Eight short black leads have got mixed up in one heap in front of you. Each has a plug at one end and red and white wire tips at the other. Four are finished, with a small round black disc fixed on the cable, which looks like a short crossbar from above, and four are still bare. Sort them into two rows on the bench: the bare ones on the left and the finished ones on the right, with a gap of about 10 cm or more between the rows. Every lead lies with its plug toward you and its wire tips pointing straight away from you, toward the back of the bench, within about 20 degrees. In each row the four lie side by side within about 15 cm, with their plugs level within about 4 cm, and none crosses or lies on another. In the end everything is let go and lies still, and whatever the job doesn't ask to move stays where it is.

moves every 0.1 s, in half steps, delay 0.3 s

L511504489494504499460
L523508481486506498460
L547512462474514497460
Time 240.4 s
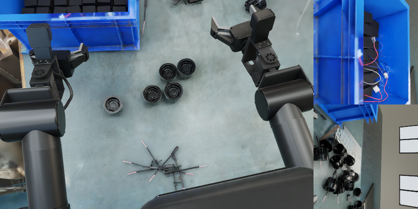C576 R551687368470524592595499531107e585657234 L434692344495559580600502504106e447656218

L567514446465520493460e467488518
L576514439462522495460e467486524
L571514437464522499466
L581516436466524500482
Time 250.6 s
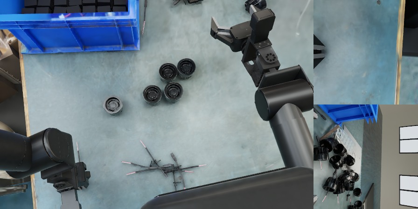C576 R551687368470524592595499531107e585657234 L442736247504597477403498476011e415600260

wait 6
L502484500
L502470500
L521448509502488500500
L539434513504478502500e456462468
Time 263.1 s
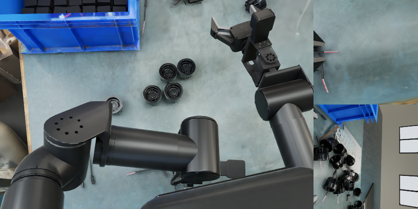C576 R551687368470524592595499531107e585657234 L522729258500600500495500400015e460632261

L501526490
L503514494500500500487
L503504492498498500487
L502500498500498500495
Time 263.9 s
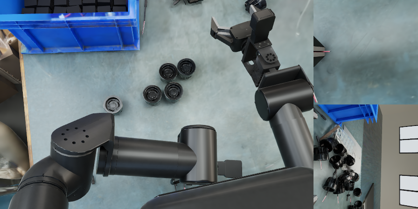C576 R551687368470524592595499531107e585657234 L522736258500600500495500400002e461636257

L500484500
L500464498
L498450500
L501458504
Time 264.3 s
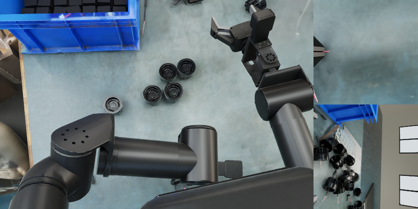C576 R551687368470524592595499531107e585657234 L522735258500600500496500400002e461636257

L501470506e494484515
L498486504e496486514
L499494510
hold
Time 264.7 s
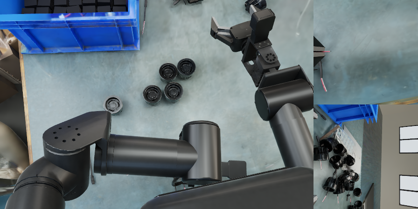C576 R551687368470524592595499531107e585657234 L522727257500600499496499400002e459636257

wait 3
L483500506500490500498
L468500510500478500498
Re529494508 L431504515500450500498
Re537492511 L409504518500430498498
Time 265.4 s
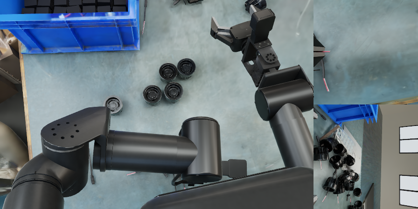C576 R551687368470524592595499531107e586657234 L522726258500600501498501400002e456636256

L389510516498418498498e401544408
L385510517500414498498e407526411
R494506487493496493460 L378510526502414498498
R489510472484492486460e554486503 L376510524500414498498
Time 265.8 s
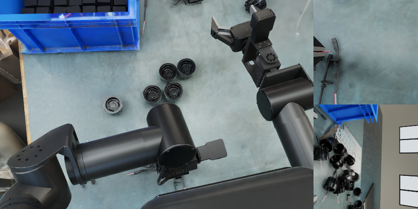C576 R551687368470524592595499531107e589656235 L508725263500600503533503406002e445642247

R477518441469482472460e574480502 L378508522500416498498
R467530415457472460460 L378508522502416498498
R457530400453468462460 L380508523502416496498e433480427
R453526397454466466466 L378510520502418496498e442478432
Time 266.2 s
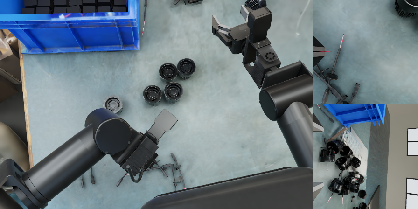C576 R549689364469535588593495535073e593655236 L486726270500600506581503442002e428644230

R453526399457466472482 L389522520502428498498
R453528399459468476493 L403534514502436496498
R455530397458472478500 L447542503500464498498
R455530397462476481500 L477544493498488502498
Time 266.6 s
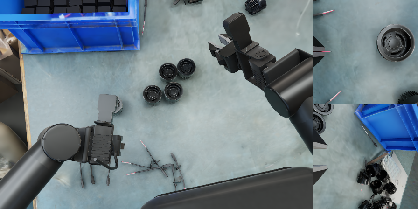C576 R540697342466574558579489560022e601651242 L460728277499600509600501503002e416641217

R455532397466482483500 L501534496
R455536395466486485500 L501524496
R459540398468494486500 L498512498500500500518
R472546391466500481500e492480547 L498504500500500500519
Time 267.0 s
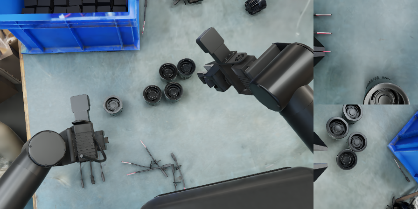C576 R532703321470591529568499573021e598649251 L453735278498600509598500520002e415642213

R470554377466506479500e468502516 L498502500500500500514
R466560373467512478500e445522485
R462564372473520476500e437534458 L500492500
R462566374477524479500e449534443 L500482500
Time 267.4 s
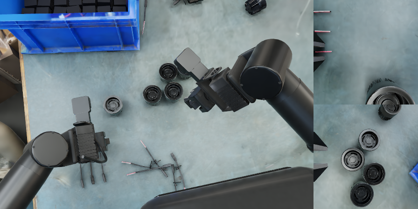C576 R524710304476596513568507573021e593649254 L453737278498600508598500520018e416642213

R469564381482526480500 L498460500
R475560394491528479500 L494444499
R481544411492522485500 L496452499
R490530434493514489500e507504481 L496468499
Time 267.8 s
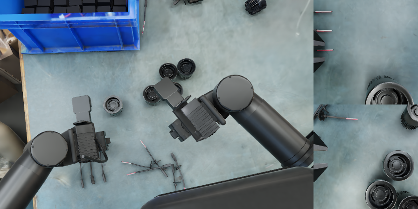C576 R515721283492600503581505558021e583654247 L454733278498600508598500520019e415641213

R504516468497506492500e519498507 L496486498
R516510484499498492500 L496496498
R517506494 L497500496
R515506492 L496500498
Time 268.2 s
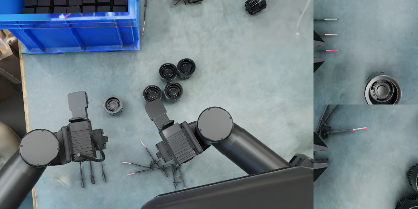C576 R510727271498600500588502547021e579657239 L454725278498600509598500520019e412640212

R513506492
R513506492
R511504495
R506502497
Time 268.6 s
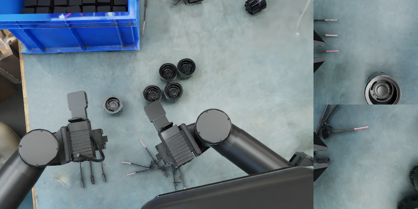C576 R510727271499600500588501547021e580656240 L454725278498600509598500520019e412639211

hold
hold
hold
hold
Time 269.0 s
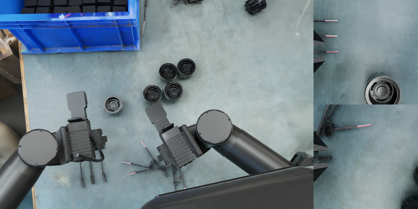C576 R512728270500600500588500547021e581656240 L453725278498600509598500520019e412639211

R502506498500496500500
R502514498500492502500
R502526498502494500500
R502534500502496498500e509492525
R500532498e509492527
R503528504
R502520502
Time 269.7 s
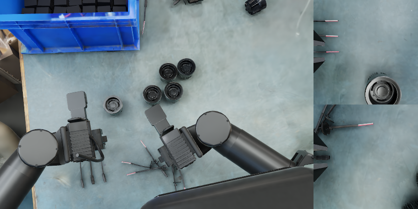C576 R512732270499600500586500550021e581656241 L453725278498600509598500520019e412639211

R500516500
R498508502500500502479
R496502501500500502479e503496510
R498496500500500500489
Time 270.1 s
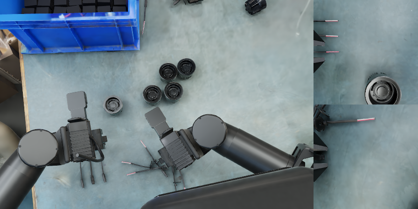C576 R512737270500600500586500551021e582655244 L453725278498600509598500520019e412639211

R502496500500498500493
R500498500500498500493
R498500500500500500493
R498492500
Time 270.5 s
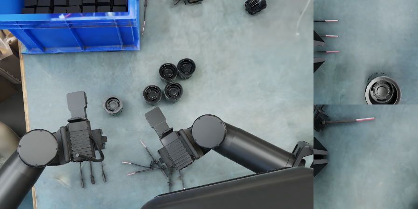C576 R512737270500600500586500551008e582655245 L453725278498600509598500520019e412639211

R498482500
R496464499
R500452500
R498460500e517494512
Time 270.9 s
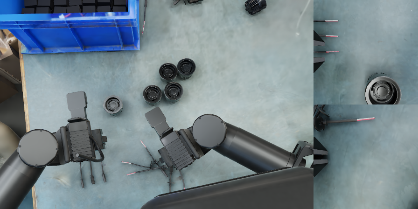C576 R512735270500600500586500551008e583655246 L453725278498600509598500520019e412639211

R500474500e516492518
R501488504
R499494504
hold
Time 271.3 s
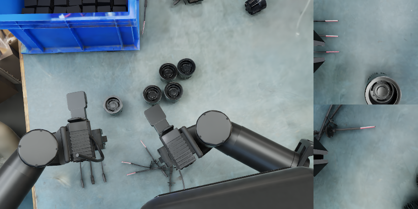C576 R512728269500600499586501551008e585654246 L453725278498600509598500520019e412639211

hold
hold
hold
R506500501500488500493
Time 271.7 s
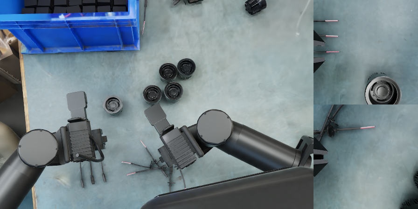C576 R512727270500600500586500551008e586653248 L453725278498600509598500520019e412639211

R512500500500476500493
R524500501498454500493
R534502502498436500493
R541500509500426500493e515456585
R545498508500422500493e515448589
R549498512502420498493
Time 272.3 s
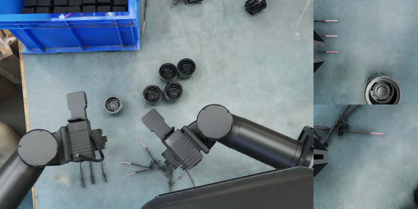C576 R515727268499600498570502571008e587651253 L453725278498600509598500520019e412639211

R545498510502420500493
R543496508502418500493
R550496506502416500493e503392603
R553496509502416500493e494386594
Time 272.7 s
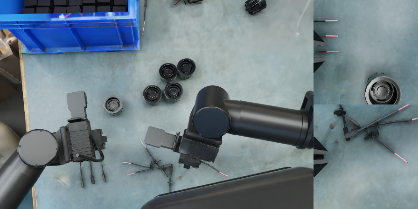C576 R524728268499600496516504599008e589638271 L453725278498600509598500520019e412639211

R558496516502416498493
R555496509500418500493
R554498507500420500493
R556500507500420500493
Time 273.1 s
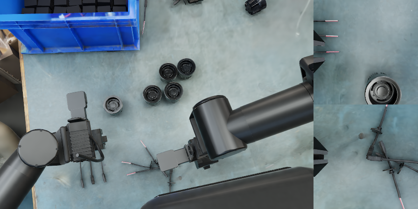C576 R531728268499600495464505593008e589622286 L453725278498600509598500520019e412639211

R556500507500418502493
R556500507498420502493
R556500505498420500493e472452515
R553502509500420502493e479466509
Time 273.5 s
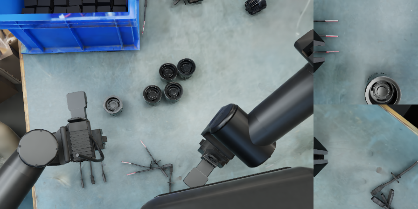C576 R540727268499600494418503557008e585606295 L453725278498600509598500520019e412639211

R554506505500422502493
R554516507500424502493
R548524506498424504493e480502499
R531532506500454500493e513524496
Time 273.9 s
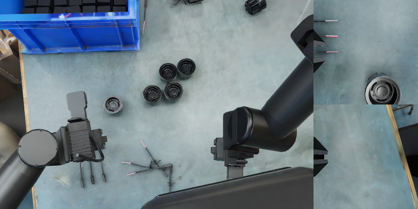C576 R551728268500600492400500494008e578596298 L453725278498600509598500520019e412639211

R516538502500488498493
R501530496 L515500496500510500500
R498522498e531528492 L527500491498520502500
R498510498500500500514e543522492 L558500487498544502500
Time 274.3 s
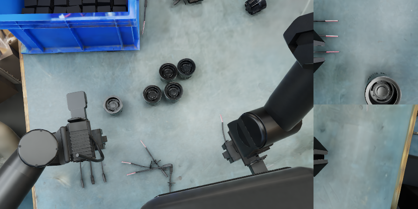C576 R557733269502600491408498461008e576597298 L453725278498600509598500520019e412639212

R498504498500504502513 L581500484498562502500
R496502498500500502510 L599498483498572502500
L605498483498576502500
R498488500e535500496 L607498484498578502500
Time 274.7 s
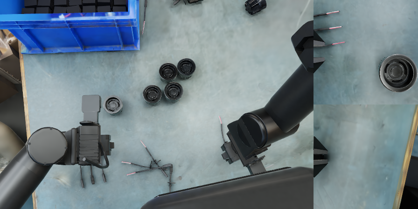C576 R557736269502600491408498461013e580601297 L460726274498600506600502497019e414640215

R498474500e545490496 L607496484498578502500
R514452502 L607496484498578502500
R527434508 L607496482498578500500e568484598
R562454518 L603496481498578500500e569468604
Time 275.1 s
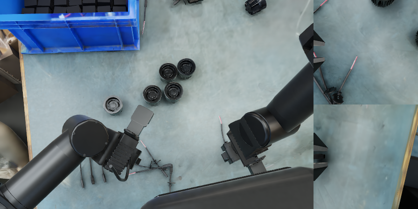C576 R558734268502600491408498460019e586599297 L482727267499600503580502440019e426643230

R586480523e579470482 L592496488500578502500
R577496516e576488478 L569494493502558502500
R551500513 L547494498502538500500
R521500507 L520498503502518500500e521472537
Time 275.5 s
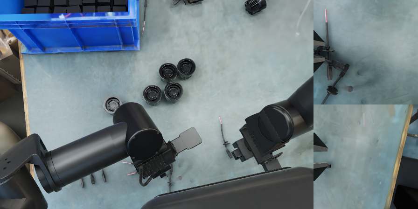C576 R565725270501600491409497460019e594593296 L500727262501600499543499410019e437641245

R510500503 L507498507504506501500e509480523
L499500510
L501498504
hold
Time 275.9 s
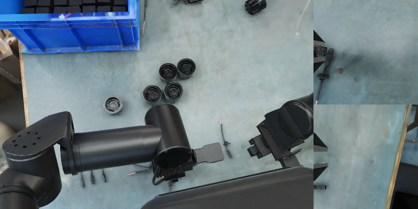C576 R574725272501600491408498461019e603591294 L509727261500600499521499402019e445636255

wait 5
L500510500500498500500
L502520502500494500500
L500530502
L501538496e511496507
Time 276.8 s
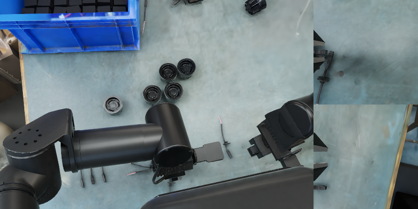C576 R574725272501600491408498460019e603591293 L509727262500600500521500402019e446635256

L499532494e511494509
L496522501
L498512504500498500481
L498504502500498500481
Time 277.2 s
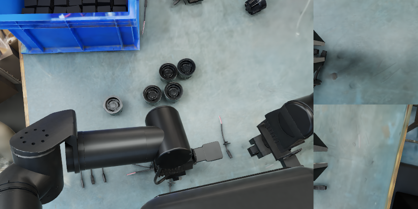C576 R574725272501600491408498460019e603591293 L509733261501600500524500403019e447635256

L498502500500500500490
L498502500500500500492
L498502500500500500492
L498502500500500500492
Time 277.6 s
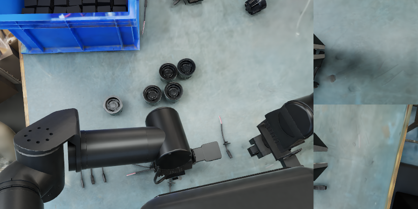C576 R574725272501600491408498460019e603591293 L509735262500600500524500403008e448635256

L498492500
L498484500
L500466500
L501450504
L503456506e494478517
L503468506e497476522
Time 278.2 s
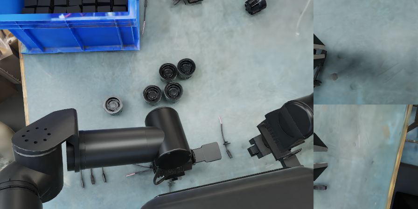C576 R574725272501600491408498460019e603591293 L509732261500600500523500403008e447634257

L497484508
L499494504
hold
hold
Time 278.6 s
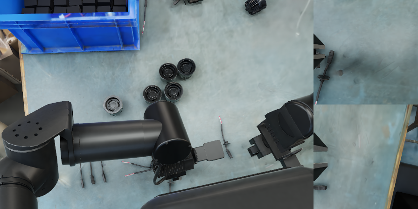C576 R574725272501600491408498460019e603591293 L509725262500600500524500403008e445631259

L488500496500512500492
L476500495500524502492
L449500491504550502492
Re528510487 L431500487506572503492
Re532512484 L412498480507582507492
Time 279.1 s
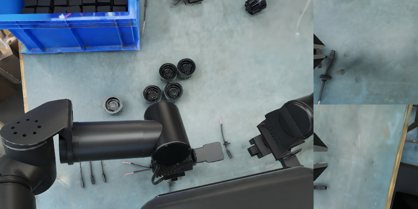C576 R574725272501600491408498460019e604591293 L507725261500600499516499401008e444627261

L407498486507584507492
L405498484505586507492
L403498485507586509492e503426527
Re524510487 L401500483507586511492e512442520
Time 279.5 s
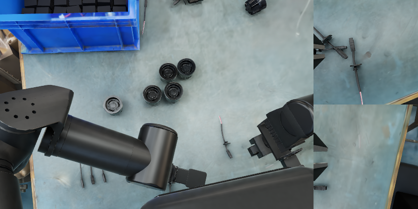C576 R574725272501600491408498461019e606592292 L496726257501600503468503405008e441615268

Re526510485 L405504473502584512492
L410518480504578513492
L419532485505572511492e520508503
R484500502 L451542488501542508492e487532490
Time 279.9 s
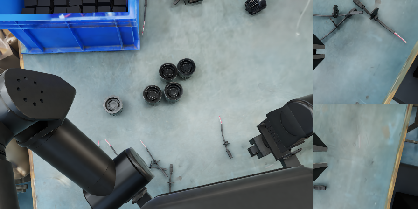C576 R574725272501600491408497461019e608593291 L477726252500600507414504449008e443602274

R467500502502498500500 L473548488499510506492
R430502499502494500500e471526508 L497538494
R402502495502494500500 L501526494e474528484
R380504494503492504500 L502512496498500498514e462518485
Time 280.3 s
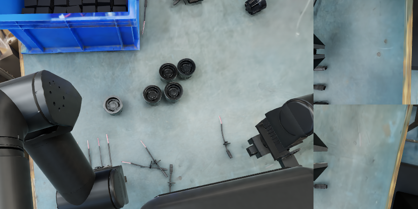C576 R571725272501600492408498460019e606595291 L466733251498599510402500479008e446602274

R380504494504492502500 L501506496498496498512
R378504494502492502500 L502502498500498500509
R375504496504492502500 L504502501
R377504496504492502500 L504488501e459500487
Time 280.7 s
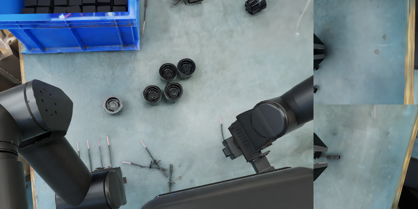C576 R553726272502600494410499457019e597600294 L466736251498600510402500479013e443606272

R378502494504492502500 L504478501e447492485
R379502496504492502500e431544487 L489454494
R378502494504490502500e436550480 L482432498
R380504494502492502500 L448450497e436450484
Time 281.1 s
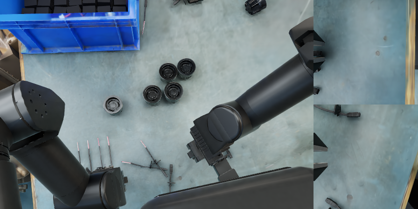C576 R526727271501600497413500451019e577607295 L466735250497600509402499479019e437604271

R380502494502494502500 L420476496e420466467
R411502499502496500500e451540471 L423494490
R442502498502496500500e481542473 L450496494
R474504497 L478498499
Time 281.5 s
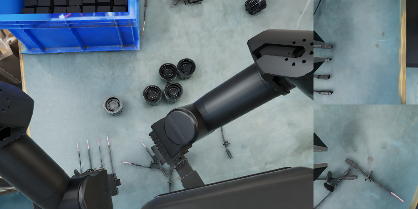C576 R505727271501600499415500447019e564614292 L460726249499600510402501480019e429598269

R490500497 L492500499e483498490
L500500502e485500490
R504498502
R504500502
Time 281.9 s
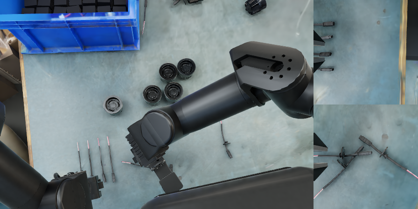C576 R494728270500600500417500445019e557619288 L452725248498600509402500479019e422595266

hold
hold
hold
hold
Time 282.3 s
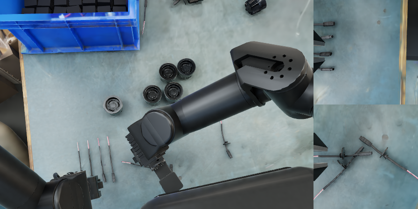C576 R494728270500600500417501445019e557619288 L452725248498600510402500479019e420596265

R500506500
R500514500
R498526498e509532481
R499536496e509542475
R501536492
R499530494
R497520496
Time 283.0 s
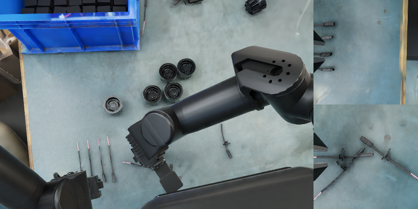C576 R494731271501600501417501444019e557622286 L452725248498600510402500479019e420596265

R499516496e508526483
R498508498500500502481e512522487
R501504494498504502481
R498500498500502500490
